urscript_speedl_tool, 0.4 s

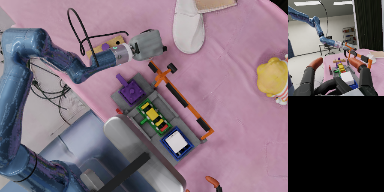R 154 1166 -79, -51 -15 84, 83 17 53, 60, tips 29 92 127, 23 142 141, 4 69 73, -14 77 68, -33 79 67. L 12 1309 358, -6 96 26, 98 0 22, 59, tips -17 84 129, -3 135 152, 7 71 81, 25 77 72, 45 80 77. Camera 1374, 0 99 15, 100 0 0

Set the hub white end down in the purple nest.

speedl(in_tool([0.000, 0.000, 0.000, 0.00, 0.00, 0.00]), a=5) # right
rq_move(93) # right
set_thumb([0.000, 0.000, 0.000]) # right
set_index([0.000, 0.000, 0.000]) # right
set_middle([0.000, 0.000, 0.000]) # right
set_ring([0.000, 0.000, 0.000]) # right
set_little([0.000, 0.000, 0.000]) # right
speedl(in_tool([-0.014, 0.001, 0.049, -0.03, -0.01, 0.04]), a=5) # left
rq_move(105) # left
set_thumb([0.000, 0.000, 0.000]) # left
set_index([0.000, 0.000, 0.000]) # left
set_middle([0.000, 0.000, 0.000]) # left
set_ring([0.000, 0.000, 0.000]) # left
set_little([0.000, 0.000, 0.000]) # left
